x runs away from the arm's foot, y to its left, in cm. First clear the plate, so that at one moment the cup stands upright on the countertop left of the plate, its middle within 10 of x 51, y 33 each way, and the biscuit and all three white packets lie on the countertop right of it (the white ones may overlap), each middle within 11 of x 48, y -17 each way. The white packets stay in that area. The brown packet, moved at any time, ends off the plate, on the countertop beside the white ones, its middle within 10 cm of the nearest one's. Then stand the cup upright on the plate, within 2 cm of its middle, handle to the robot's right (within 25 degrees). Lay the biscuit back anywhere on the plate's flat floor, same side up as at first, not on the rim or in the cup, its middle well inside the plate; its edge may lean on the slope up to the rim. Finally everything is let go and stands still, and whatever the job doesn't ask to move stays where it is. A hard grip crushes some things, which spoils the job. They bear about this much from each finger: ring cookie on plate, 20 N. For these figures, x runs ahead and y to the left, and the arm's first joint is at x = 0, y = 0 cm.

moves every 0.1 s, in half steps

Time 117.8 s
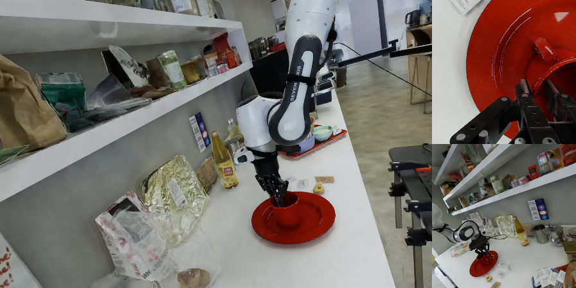C517 R513619425501600500552499415023e593472408

R499496502499500502511
R494456507498504506500
R493420509497508512500
R521412521496510515526
R555414532495510517526
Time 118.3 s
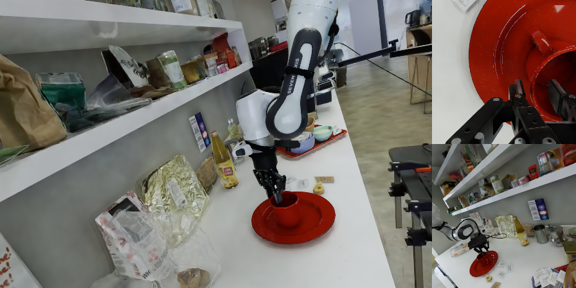C517 R511615424498600497549499413031e595470408

R581430537498508516524
R598458542498508516515
R603478540498508514505
R604490538496508513500
R576492526499504510500
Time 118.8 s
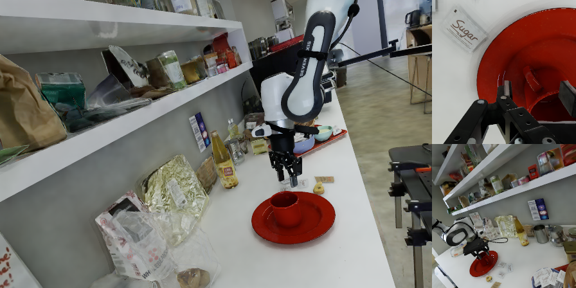C517 R527609433487599493541499409056e608462410

R571500526499504510500
R569508528499504512500
R577516530498506514500
R561512528499504510500
R562518530499504510500
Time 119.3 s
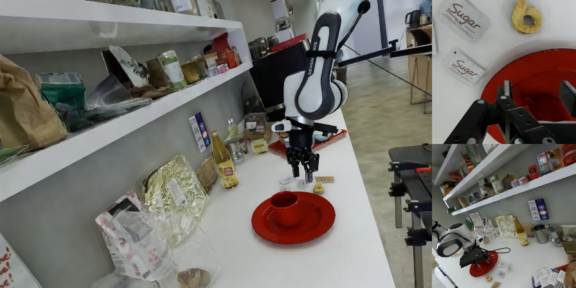C517 R539613437481598491537499407056e614461414

R554520528499504510500
R551524527499504512500
R547526526499502510500
R534520520500500508500
R525516515500500506500
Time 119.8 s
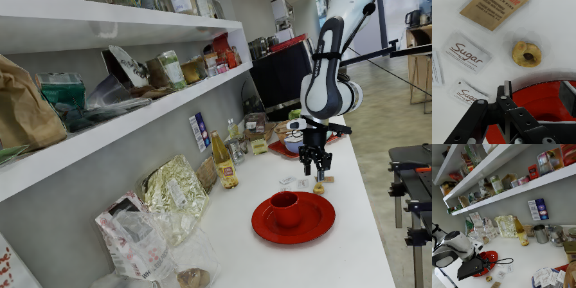C517 R550618443476597490533499406056e620463422

R515512513500500506500
R512510510500500506500
R512508510500500506500
R511508512
R511508512
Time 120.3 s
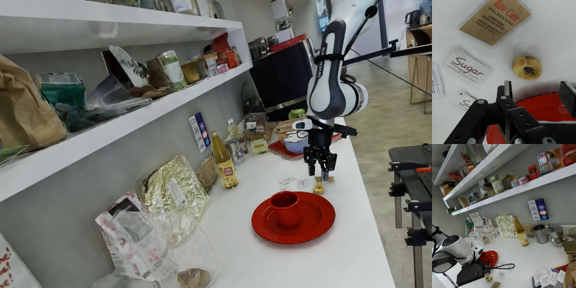C517 R554620444473596490532499405056e623464427

R509508511501500504500
R508506508
R504504507
R500500506
R496498505
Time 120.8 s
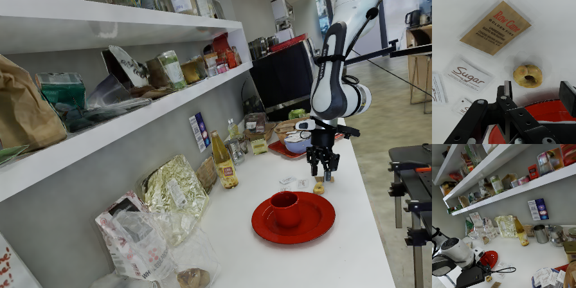C517 R556621445472595489531498405056e625466429

R495496503
R495496503
R495498505
R497498503
hold
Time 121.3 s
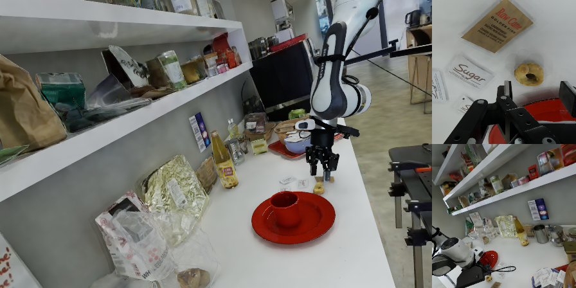C517 R555621445472595490532500405056e625466429

hold
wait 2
R498506499
R496512499
R494518498
R492522498499502502500
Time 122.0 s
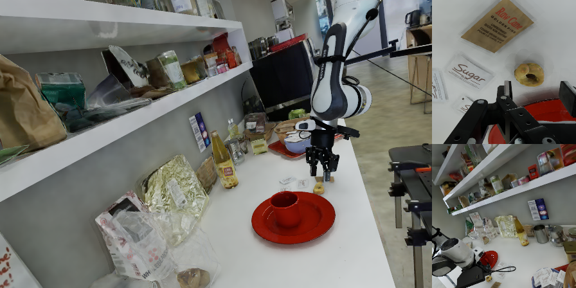C517 R555622445471595490532500405056e625466430

R492524500
R491526502
R491526502
R491524504
R488524505
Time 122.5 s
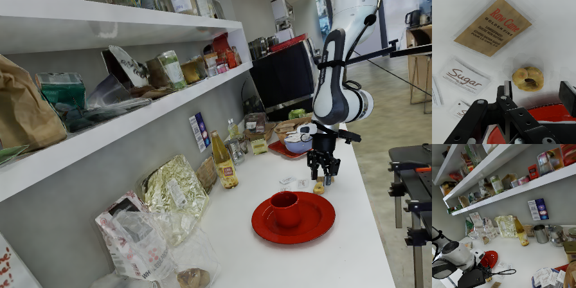C517 R555625444470595490530500405056e624469434

R486524504
R486524504
R486526504
R488526505
R488526505
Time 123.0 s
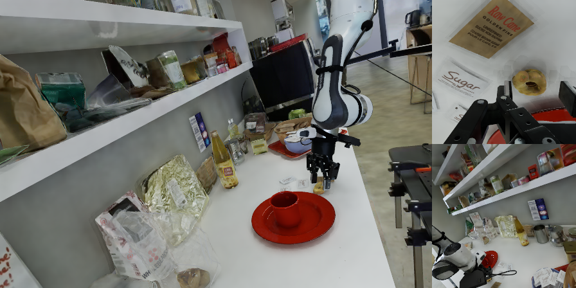C517 R553628443470595490530499405056e622472436

R490522507
R492516508
R493512509
R493508509
R496506507
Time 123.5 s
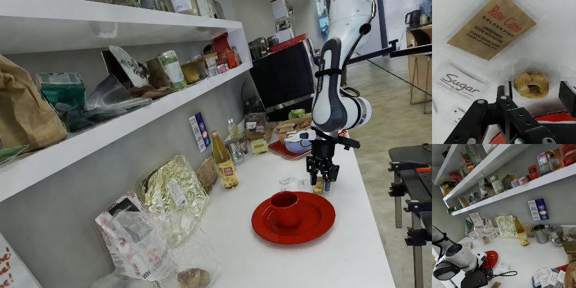C517 R553630444470595490530499405056e621474437

R496506507
R496506505
R498504501
R498502499
hold
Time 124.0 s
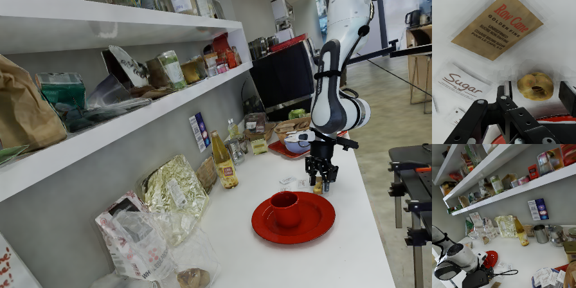C517 R552630444470595490532500405056e619474437

hold
hold
R501498498498502499485
R501498498498502499485
R501500498500502500487
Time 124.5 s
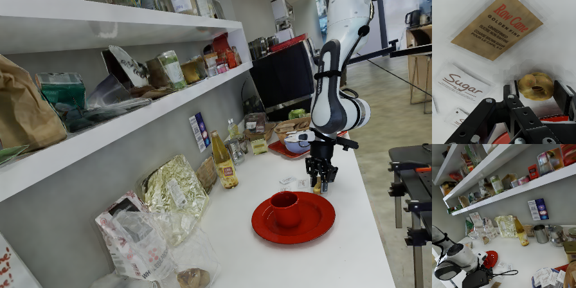C517 R552630444470595490531500405042e619474437

hold
hold
hold
hold
hold
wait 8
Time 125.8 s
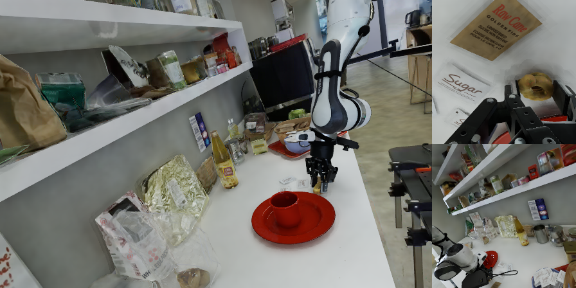C517 R552630444470595491531500405041e619474436

R500470500498506499500
R500440500498512499500
R488426478500518500500
R480420455501522498500
R484432446499522496500
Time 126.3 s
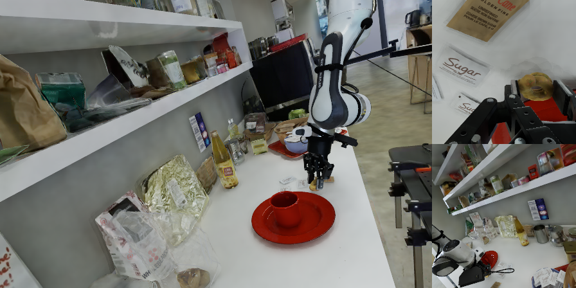C517 R549624441468595492523500403041e619470432

R478452431501520496500
R473468426501520496500
R471478427503520497500
R468486429502520499500
R471488440502518499500
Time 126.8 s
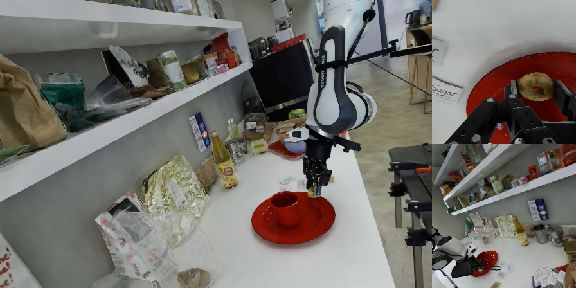C517 R542620426469595495512499401041e612466422

R476490454502518499500
R483492466502516499500
R487492480502514499500
R489500488501510498500
R490504497501508498500
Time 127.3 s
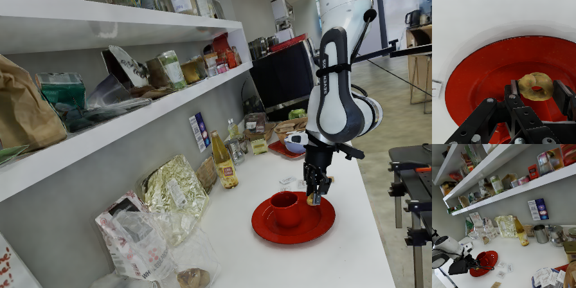C517 R538620418469595498506499400041e606466417

R489508503501506498500
R486512504501506498500
R483514501
R482518499
R484518499
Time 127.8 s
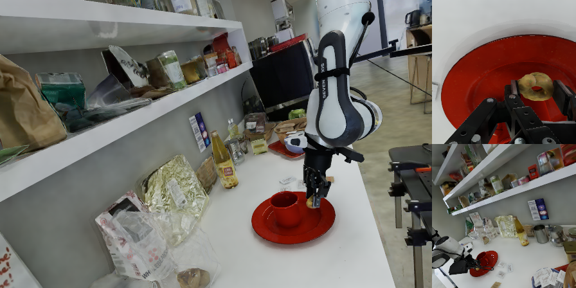C517 R537622417469595499504500400041e603467416

R487514503
R490510506
R492506508
R492502508
R492500506
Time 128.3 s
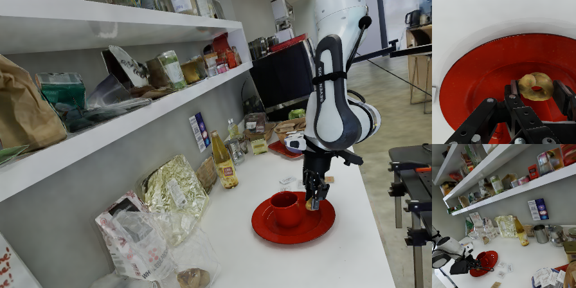C517 R536623417469595499502500400041e602469416

R495500505
hold
hold
hold
hold
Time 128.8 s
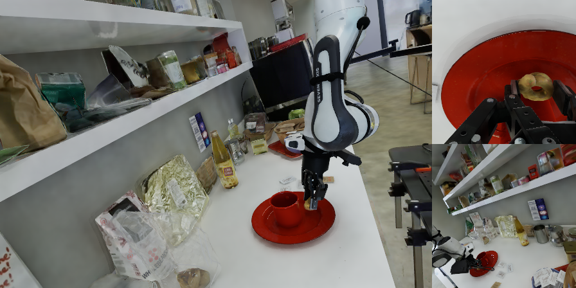C517 R536623417469595499502500400041e601469416

hold
hold
hold
R501506498
R499512498
R498518499
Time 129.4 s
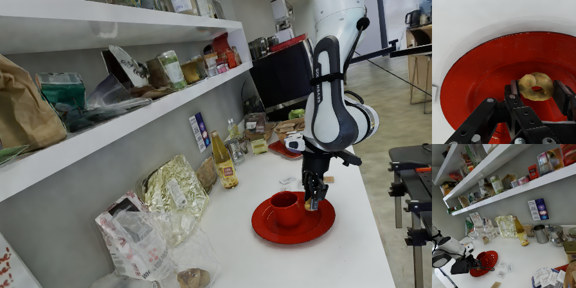C517 R536624417470595499503500400041e601469416

R496520501
R493522502
R491522502
R489522501
R489522501
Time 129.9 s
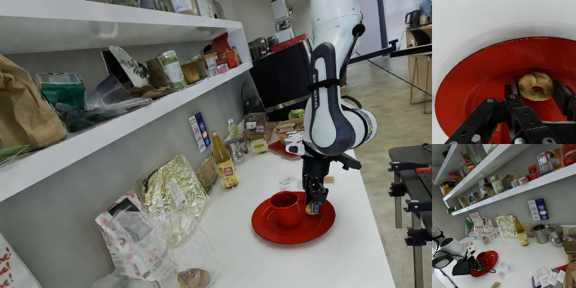C517 R536628417471596498502498400041e599472418

R489520501
R489514503
R491508504
R493504504505500504500
R495500503505500504500
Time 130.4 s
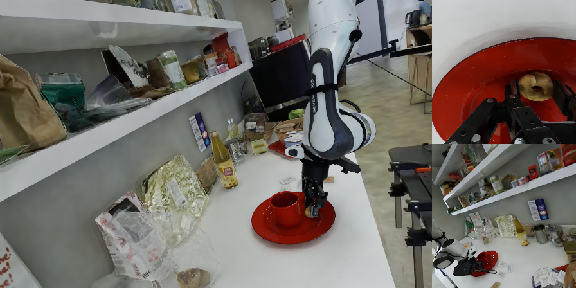C517 R535630417471596498502498400041e597474419

R495500503
hold
R498500499501500502512
R500498500499500502512
R500498500499502502510
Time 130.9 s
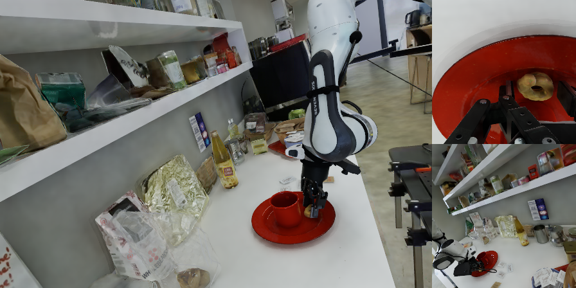C517 R534630417469595500503501400052e597475419

hold
R513466499
R525434501
R541394495
R555360491
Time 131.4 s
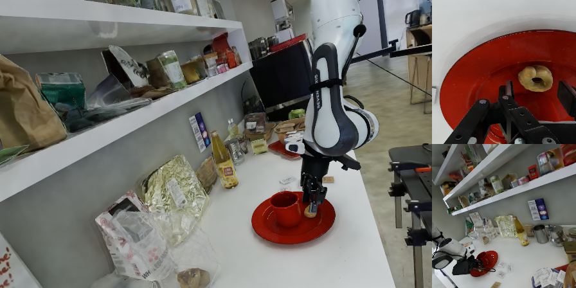C517 R534626418468595500501501400052e599472419

R568348482
R581348479
R576394488502498492500
R569440499505498489500e584438403
R557476506505500489500
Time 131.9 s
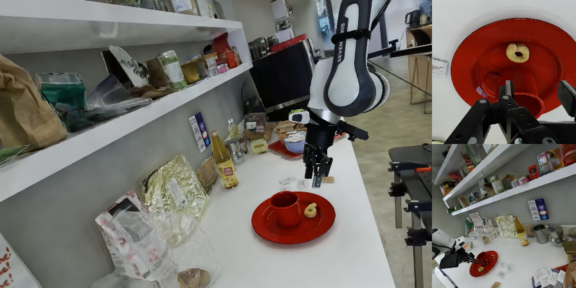C517 R541603415466594498502499400052e621455405

R539494503503500490500
R524498496500500492500
R516498496500500494500
R511496497
R510494501
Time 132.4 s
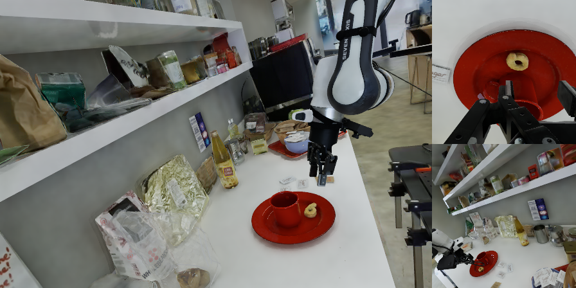C517 R544603415468595499502499400052e623453402

R508496502
R506496502
hold
hold
hold
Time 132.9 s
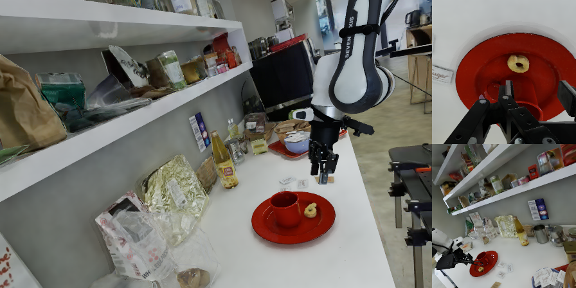C517 R545602415469595500502500400052e624452399

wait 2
R496502499
R496502499
R496502499
R496502499
R496502499
R496502499
R496502499
R496500499
R494500498
R494498498
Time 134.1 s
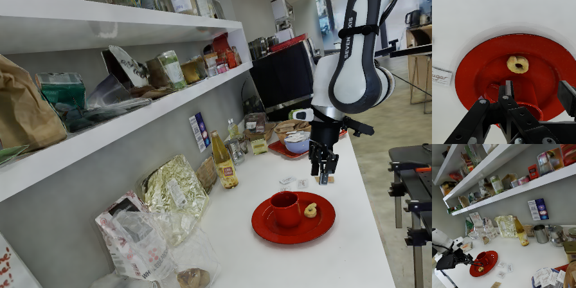C517 R545603415470595499502500400052e624452400

R496498501
hold
hold
hold
hold
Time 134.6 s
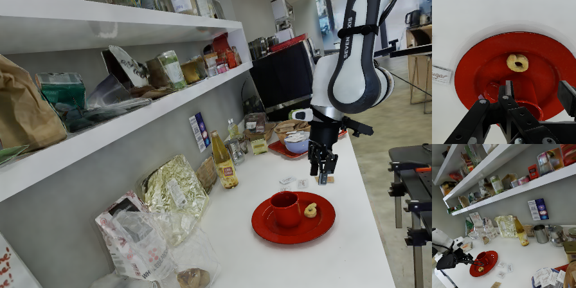C517 R544603415469595499502500400052e623452400

hold
hold
hold
hold
hold
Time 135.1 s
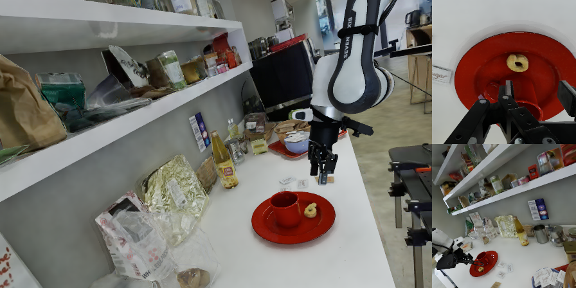C517 R544603415469595499502500400052e623452400

hold
hold
hold
hold
hold
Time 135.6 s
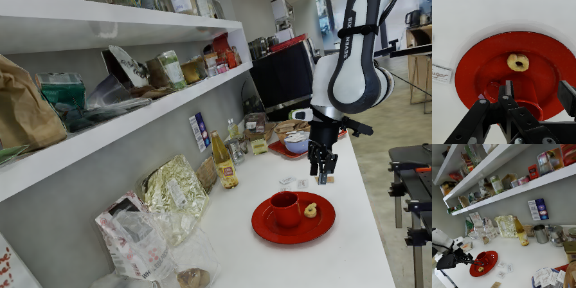C517 R544603415469595499502500400052e623452400

done
